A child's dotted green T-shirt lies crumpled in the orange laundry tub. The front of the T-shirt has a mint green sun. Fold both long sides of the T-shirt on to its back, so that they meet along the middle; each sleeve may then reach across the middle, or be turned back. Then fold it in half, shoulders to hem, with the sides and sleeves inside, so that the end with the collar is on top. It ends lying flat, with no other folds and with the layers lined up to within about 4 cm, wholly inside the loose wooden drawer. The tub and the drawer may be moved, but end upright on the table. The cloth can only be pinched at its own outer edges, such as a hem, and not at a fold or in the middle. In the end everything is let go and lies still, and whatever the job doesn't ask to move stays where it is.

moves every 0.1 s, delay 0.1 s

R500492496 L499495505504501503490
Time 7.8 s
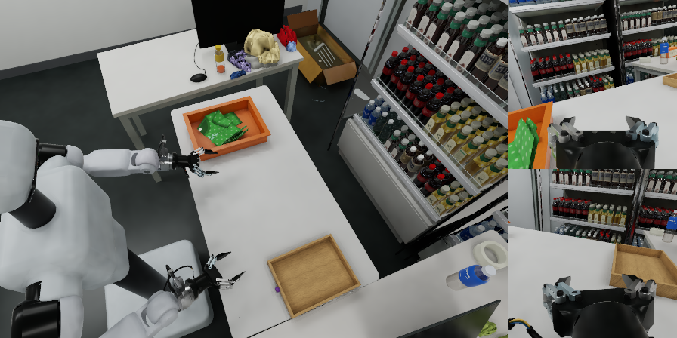C557 R489758321579527555560488421090e365737218 L465748422596526514510515402090e305729407

R500483493 L498491510507502506490
R500467485 L496477521515505512467
R500456479499499499500 L494470530522507518472
R502461478490490491490 L494463538525508519460
R503473480482482484490 L493468540525509521471e515424564
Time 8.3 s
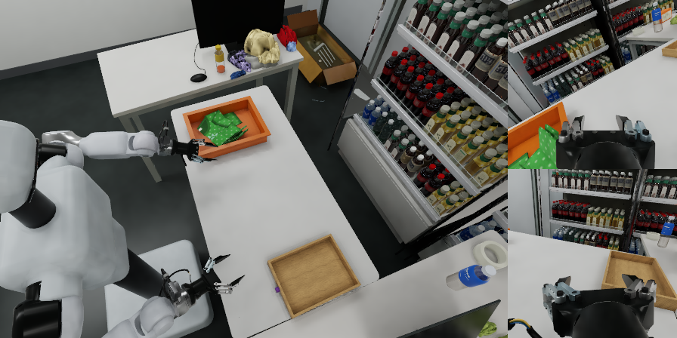C557 R489745315577527557562484423089e366732212 L462741432588545515496539408052e307717423

R505484478478480482483 L492481551523513522482e516417555
R505488478478480483488 L492495559521517522494
R506490477478480483483 L489505571519515523500
R506489477478480483488 L489507572518515523500
R506489477478480483483 L490506572519515523500
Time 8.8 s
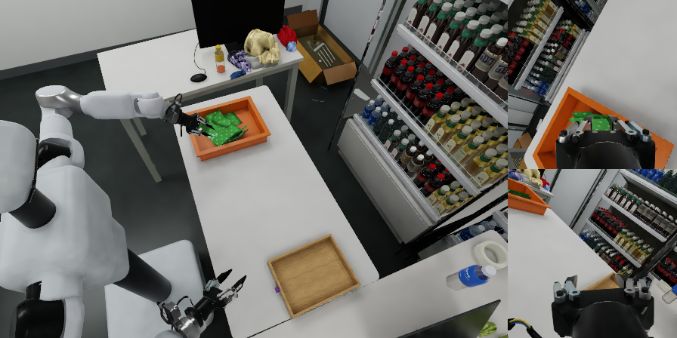C557 R491735305561529574572440464065e381711189 L457737458568572514450559437028e317684446

R507489477478480482489 L489507572519515523500
R507489477479481482484 L490507570518515523500
R507489477479481483489 L489508570517515523500
R507489479481483485486 L489508560515513521500
R508489482484485487491 L489508552513510518500
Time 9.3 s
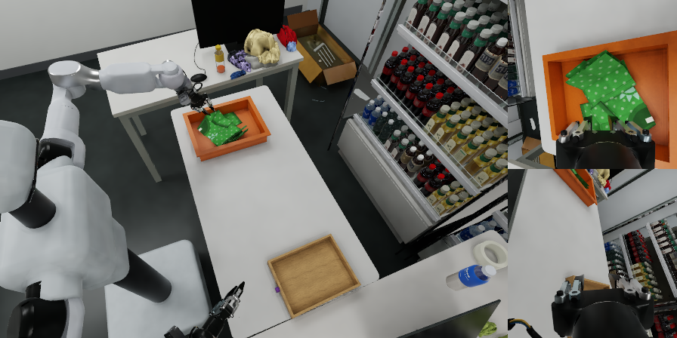C557 R492730295543543580551416517042e391697182 L452741492539589524413545477028e335665454

R505493488489490491492 L492507534509507512500
R505496491493494494500 L494505523505503507500
R502498496497497497500 L496503511502501504500
R502499498 L498501505
L498501501
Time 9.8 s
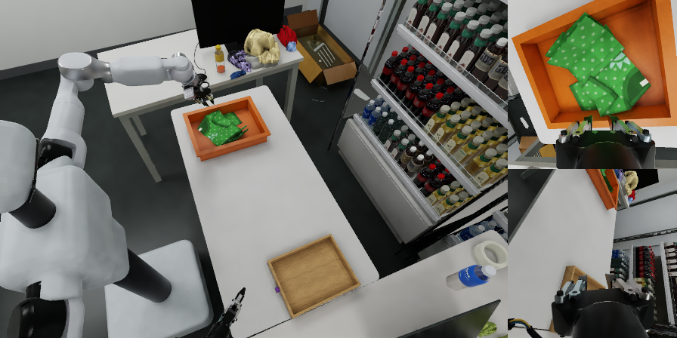C557 R494727290537549579537414536033e395693181 L449742505528591531406532490028e346658455

L498501501
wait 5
L502504498501504501500
L505507495502509502500
L511515490505518506500
L515520486507525509500
L516524483508528510500
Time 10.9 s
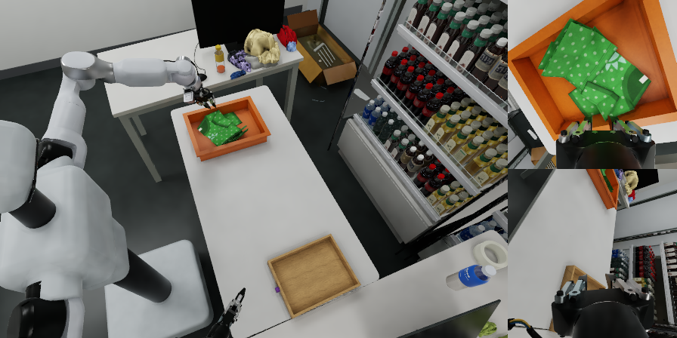C557 R494727290537549579537414536033e395693181 L452747502528591531404526511028e349657455

L515525484508528510500
L515526482508529510500
L516526483508529510500
L511528487505520507500
L506528492503511504500
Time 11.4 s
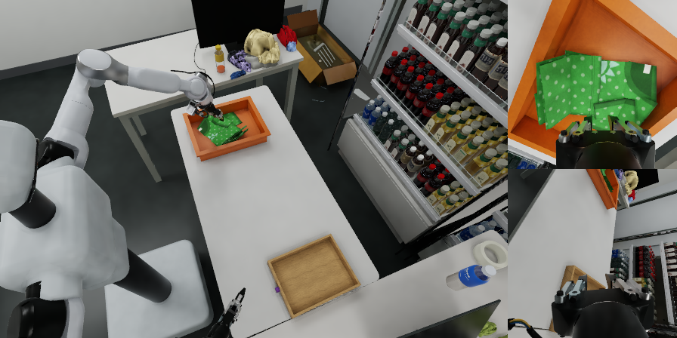C557 R494727290537549579537414536033e395693181 L461759494528591530420505560028e362654455

L501522497502506503500
L502514497501504502500
L502505499
L501502499
hold
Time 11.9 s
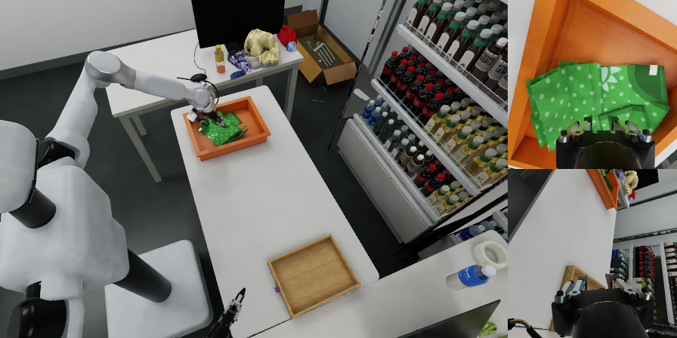C557 R494727290537549579537414536033e395693181 L462766493528591530426500567028e368654454

hold
L500503498
L499505497
L497507496
L497507495
L497508496
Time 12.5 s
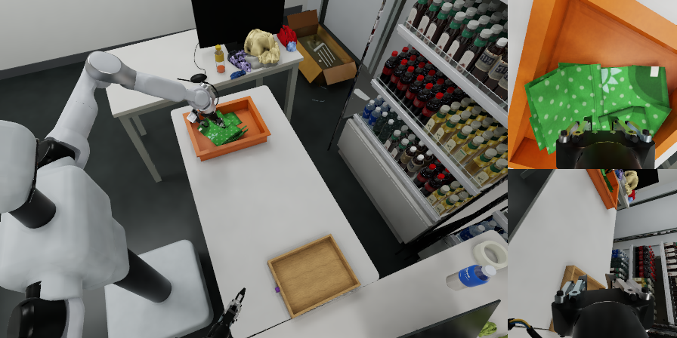C557 R494727290537549579537414536033e395693181 L462768492528591530426500567028e368655454

L498509497
L498509497
L499508499
L502507501
L503505502
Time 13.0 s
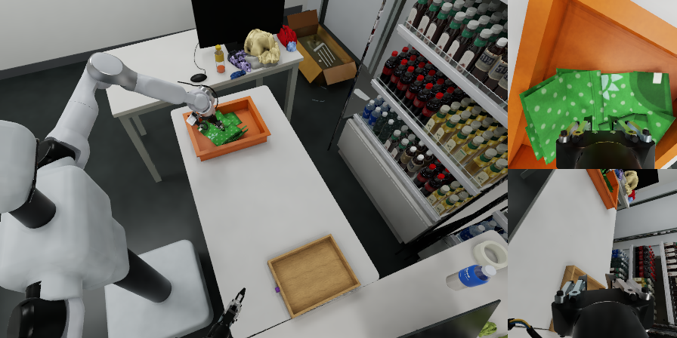C557 R494727290537549579537414536033e395693181 L461772492528591530426501567028e368656455

L503505503
L503505503
L503504503
L504504502
L504505502
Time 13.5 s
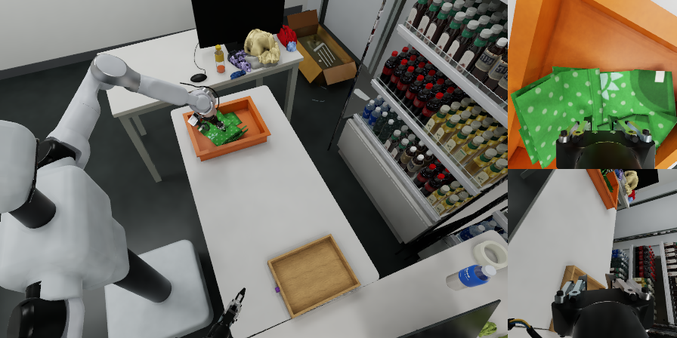C557 R494727290537549579537414536033e395693181 L462774493527591530426500567028e371657454

L504505502
L500500500
L500500500
hold
hold
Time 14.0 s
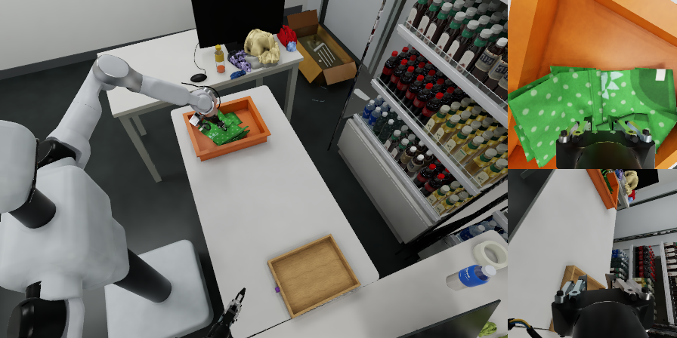C557 R494727290537549579537414536033e395693181 L463775495528591530426500567028e372657454

L500496499
L500492498
L501493499500500499472
L500498499500500499472
L500500499500500500485
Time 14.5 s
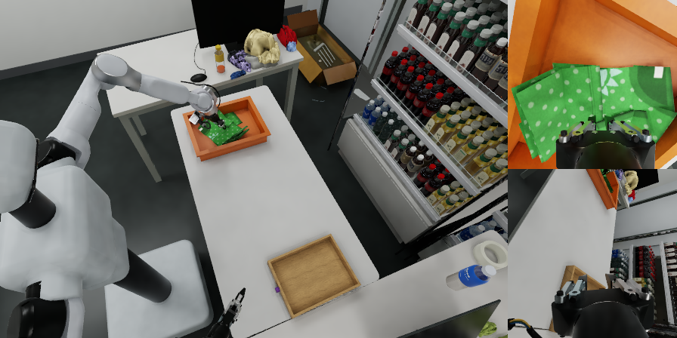C557 R494727290537549579537414536033e395693181 L463773495528591530426500567013e372656454

L500499499500500500490
L500499499500500500490
L501499499500500500490
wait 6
L501493500501501500490
L501486499501502499490
L502471499502504498490
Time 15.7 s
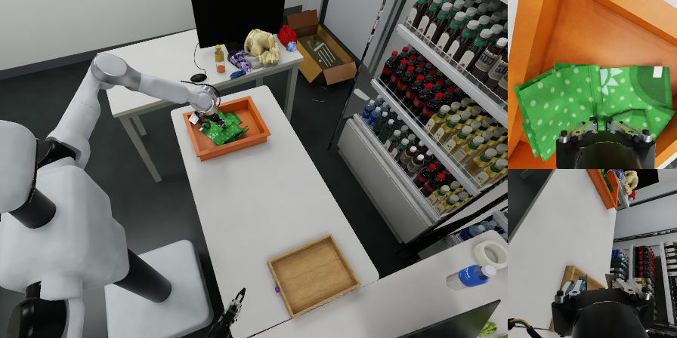C557 R494727290537549579537414536033e395693181 L464771494528591530427500568011e371655454

L500461500503505498490
L506453498503506497490
L507451497504507497490
L513446495509511496490
L518443493512515495490e482481496
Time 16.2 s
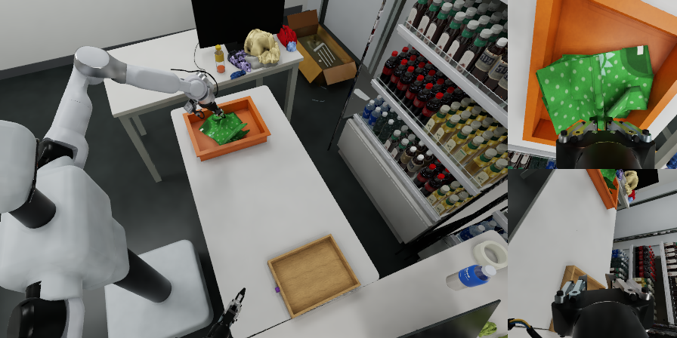C557 R494727290537549579537414536033e395693181 L466749494536587534435497576011e361650454

L520441489513517495490e484479495
L520440490514517495490
L522440488513517495490
L521440489513517495490
L521439490514516494490e490476491
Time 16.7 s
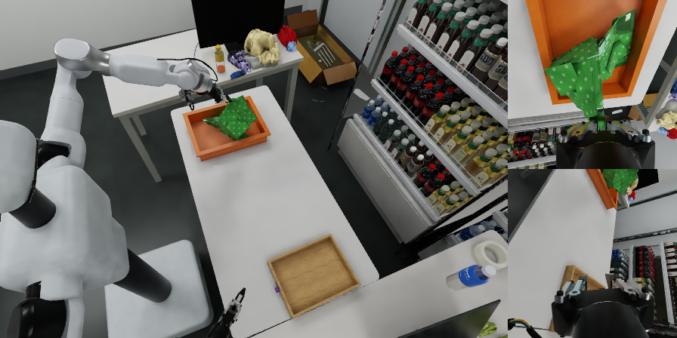C557 R494727290537549579537414536033e395693181 L477717489554574540461480590011e353641452

L521440490513516494490e493470488
L521440491513512497490
L522441492511507498490
L526439491511507497490
L527436492511506496490e514459476
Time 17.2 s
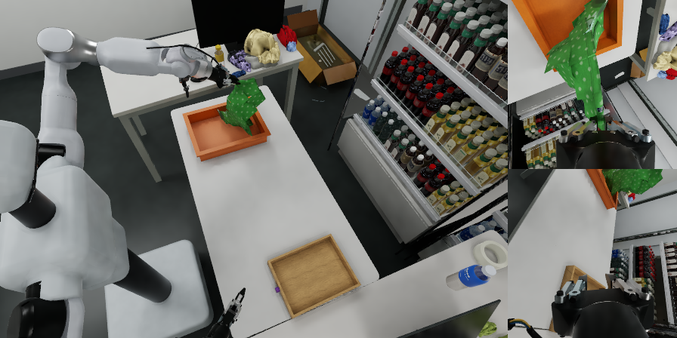C557 R494727290537549579537414536033e395693181 L489687484568561541480461590011e353628446

L526437491511506497490e516456471
L524437494512506498490
L524440495511505497490
L526438493511506496490
L528440490511507496490e518472471
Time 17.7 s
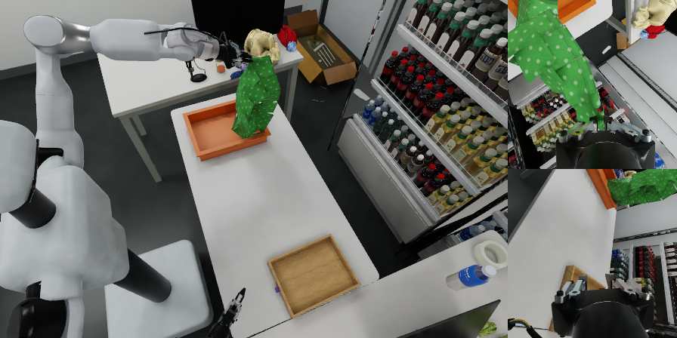C557 R494727290537549579537414536033e395693181 L502657478575549544489445582011e360612434

L529445491511506497490e520473470
L531463492511504498490
L535479490509503497490
L541501484508504499490
L546511482507503499490
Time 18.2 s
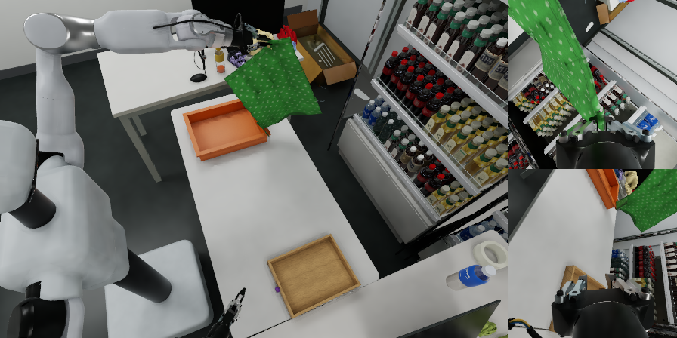C557 R494727290537549579537414536033e395693181 L519638471582538544494431572011e372604424

L541518484506502499490
L536517485505502499490
L524511491503502499490
L515506494502501499490
L506500500e507500495
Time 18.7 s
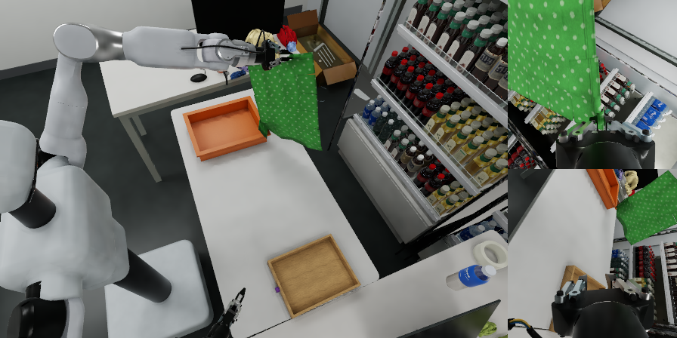C557 R494727290537549579537414536033e395693181 L536645464584533544495425566011e388606420

L503499499
L500498503
L500497502
L501497502
L500498501
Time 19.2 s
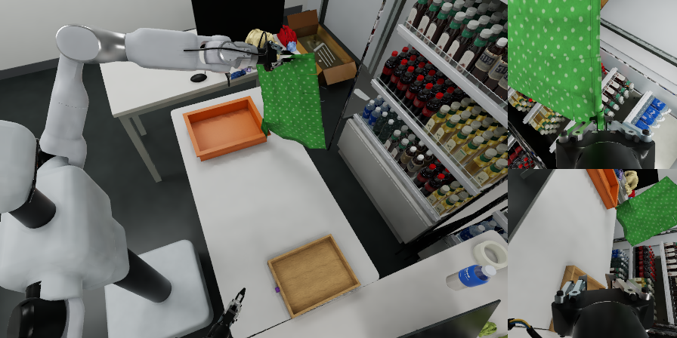C557 R494727290537549579537414536033e395693181 L537645464584532544495424565011e389606419

hold
hold
hold
hold
hold
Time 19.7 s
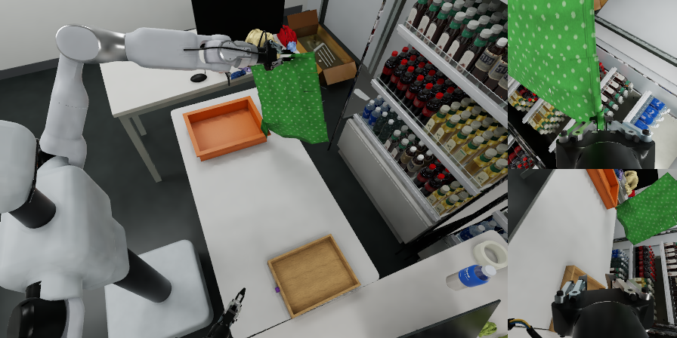C557 R494727290537549579537414536033e395693181 L537645464584532544495424565011e389606419

hold
hold
hold
hold
hold
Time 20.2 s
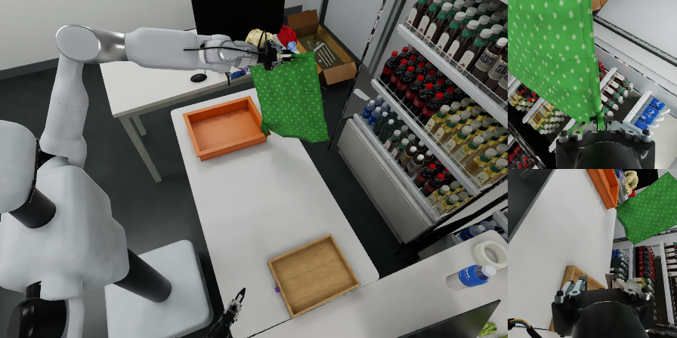C557 R494727290537549579537414536033e395693181 L537645464584532544495424565011e389606419

hold
hold
hold
hold
hold
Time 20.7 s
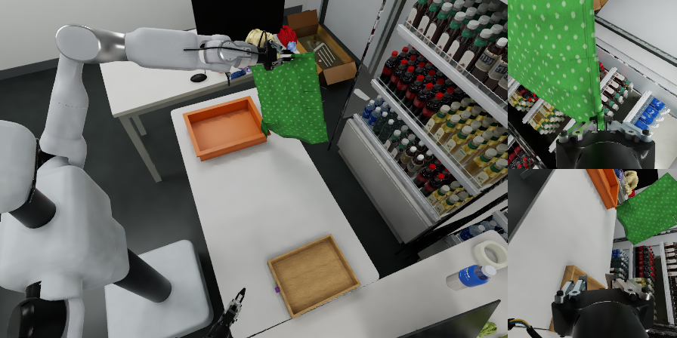C557 R494727290537549579537414536033e395693181 L537645464584532544495424565011e389606419

hold
hold
hold
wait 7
L501499491497500499490
L502497483494500498490
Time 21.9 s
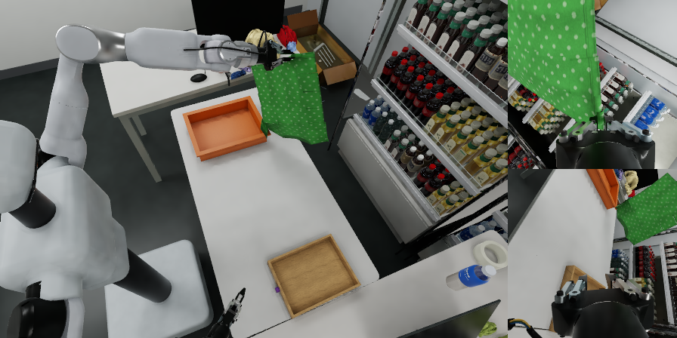C557 R494727290537549579537414536033e395693181 L537645464584532544494425566011e389606419

L503493461487500496490
L504490446481500495490
L506488435479501494490
L505487435478500494490
L505490432478500495490
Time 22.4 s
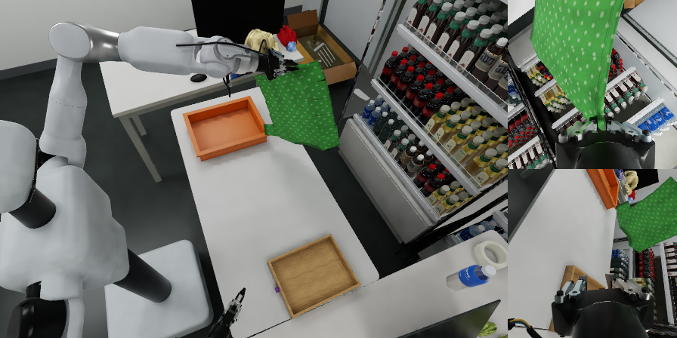C557 R494727290537549579537414536033e395693181 L539642442586537535487448585011e388605419

L506491432478499495490
L506494432477499495490e507496489
L506496432477500495490e508497490
L504498435478499496490
L504500434477499497490
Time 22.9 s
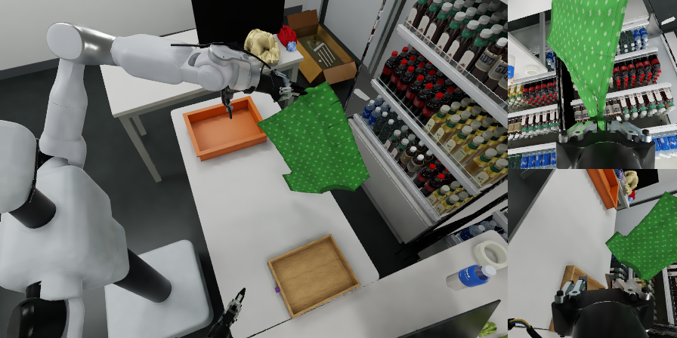C557 R494727290537549579537414536033e395693181 L541639409589541522481490598011e391604415

L505505432477499498490
L505505433477499498490
L505507432477499498490
L504508433477499498490
L504510433478499499490
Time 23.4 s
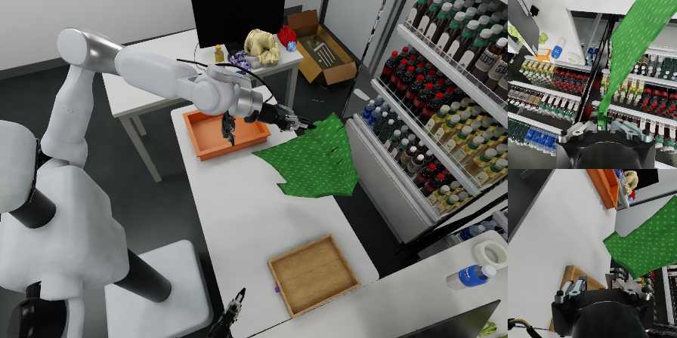C557 R494727290537549579537414536033e395693181 L544641376590542508477533591011e399606411

L503512435478499500490
L503510443480500500490
L503508452483499500490
L502505467489500500490
L501503478494501500490e512512501
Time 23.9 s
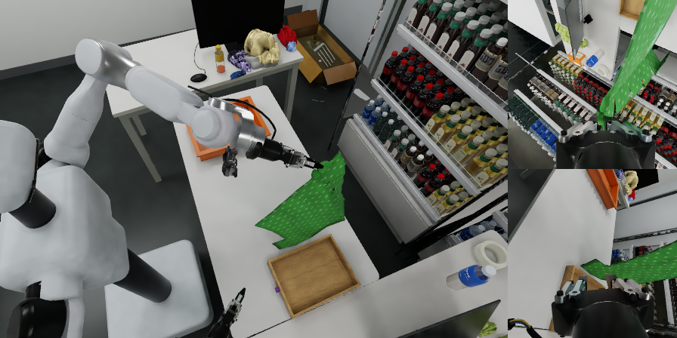C557 R494727290537549579537414536033e395693181 L546646348591542496474562574011e408611407

L502499492496500499490e507510504
L501499497
L501498500
hold
hold
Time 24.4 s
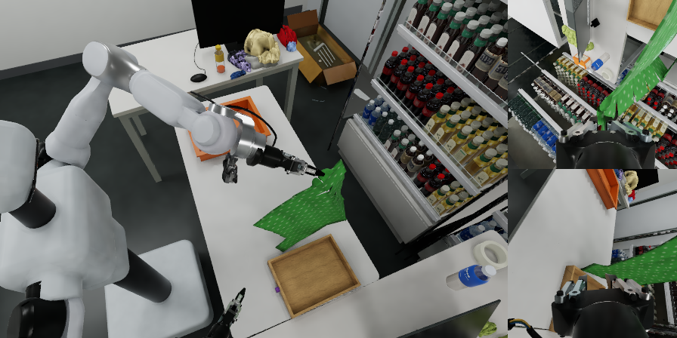C557 R494727290537549579537414536033e395693181 L546647345591542494475565571011e411613407

hold
hold
hold
hold
hold
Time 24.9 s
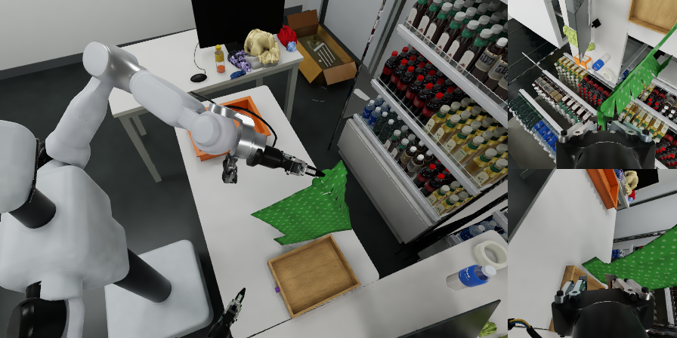C557 R494727290537549579537414536033e395693181 L546647344591541493475566571011e411613407

hold
hold
hold
hold
hold
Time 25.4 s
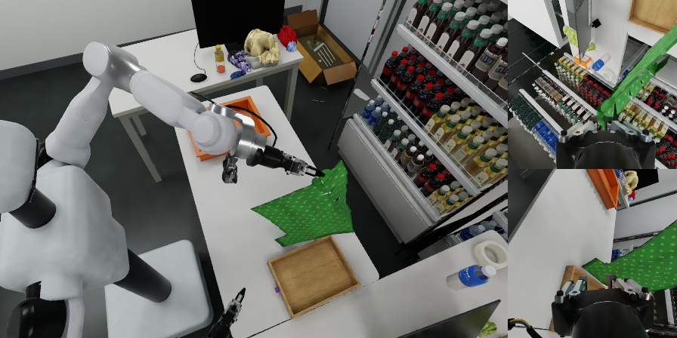C557 R494727290537549579537414536033e395693181 L546647344591541493475566571011e411613407

hold
hold
hold
hold
hold
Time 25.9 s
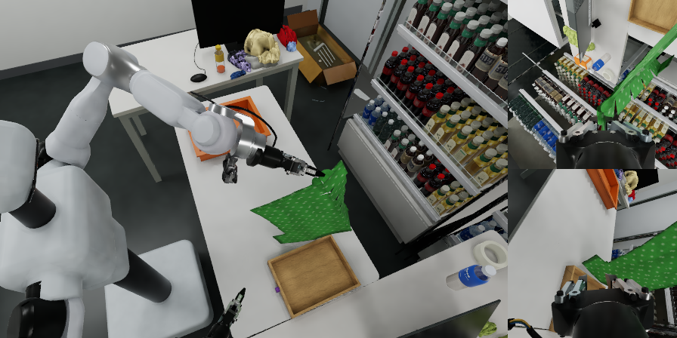C557 R494727290537549579537414536033e395693181 L546647344591541493475566571011e411613407

hold
hold
hold
hold
hold
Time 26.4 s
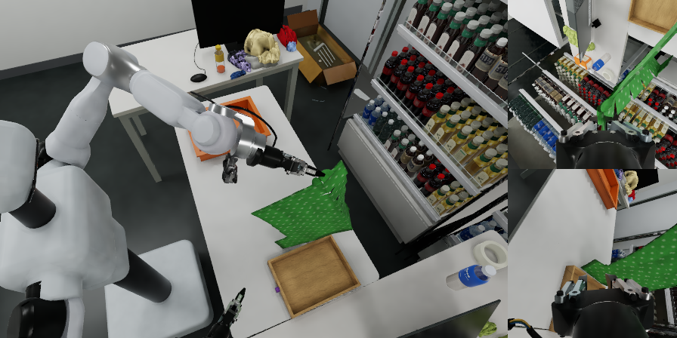C557 R494727290537549579537414536033e395693181 L546647344591541493475566571011e411613407

hold
hold
hold
hold
hold
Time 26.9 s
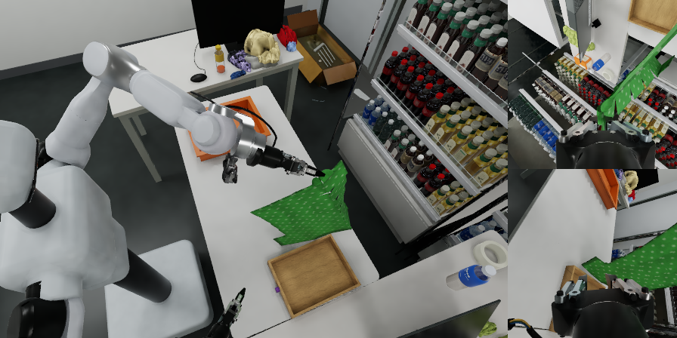C557 R494727290537549579537414536033e395693181 L546647344591541493475566571011e411613407

hold
hold
hold
hold
hold
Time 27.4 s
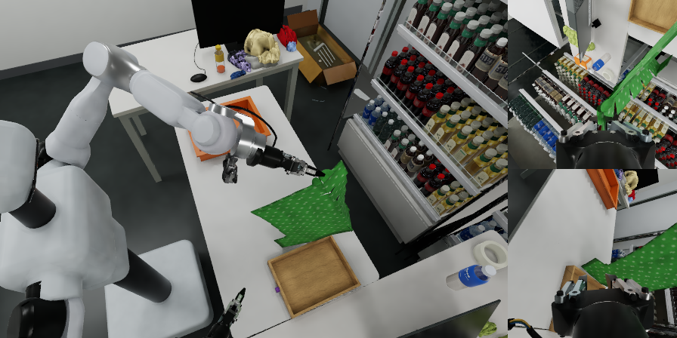C557 R494727290537549579537414536033e395693181 L546647344591541493475566571011e411613407

hold
hold
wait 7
L497504504502498502490
L493508508504497504490
L488514513507495506490
